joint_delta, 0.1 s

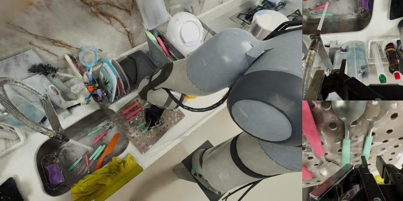R joints -6 5 12 -156 56 137 -132, 321 -163 235, -18 55 -81, -98 -3 19, 23. L joints 5 -63 5 -159 2 125 9, 346 352 594, 48 2 -88, 2 100 3, 87. Camera 131 -47 1014, 36 -26 -90, -58 -81 0

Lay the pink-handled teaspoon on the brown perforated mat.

R527454523503456503560499 L500500500500500500500501
